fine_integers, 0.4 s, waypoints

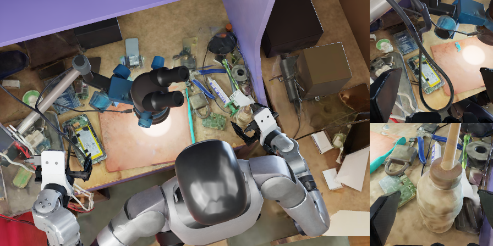R 201 -179 60, 81 34 -47, 38 -93 -1, 81. L 165 276 265, 75 -30 -59, -36 -93 1, 81. Camera -104 81 1288, 26 -7 -96, -27 -96 0
20112,-17909,6015,-24877,-4777,-14842,8140,16515,27620,26520,26117,-4868,13231,8140

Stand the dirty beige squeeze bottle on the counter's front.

20284,-17656,6031,-24783,-4868,-14897,4025,16515,27619,26521,26119,-4871,13231,8140
